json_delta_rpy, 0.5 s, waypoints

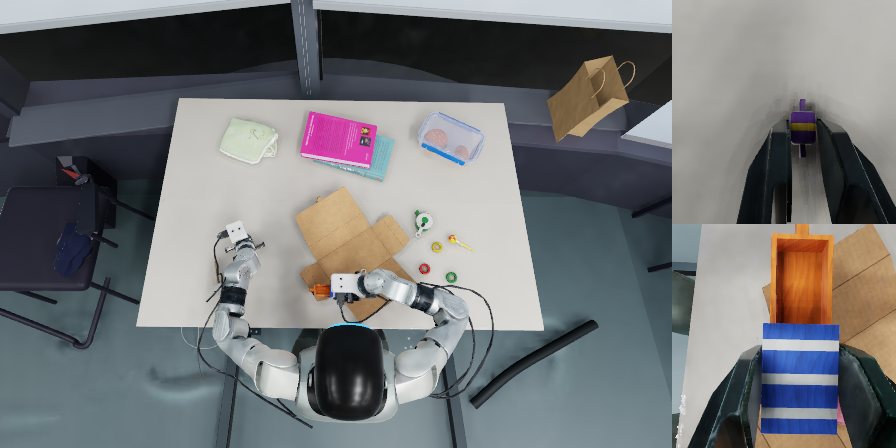R 211 22 73, -4 67 -74, 100 2 -4, 36. L 380 314 12, 63 29 -72, 41 -91 0, 14. Camera 57 32 1079, 33 -1 -94, 2 -100 1

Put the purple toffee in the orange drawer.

{"right": {"rotation": {"roll": 0.0, "pitch": 0.0, "yaw": -0.1}, "grip": 0.38}, "left": {"position": {"x": -0.2, "y": 0.3, "z": 44.2}, "rotation": {"roll": 0.2, "pitch": 0.1, "yaw": -0.2}, "grip": 0.12}}
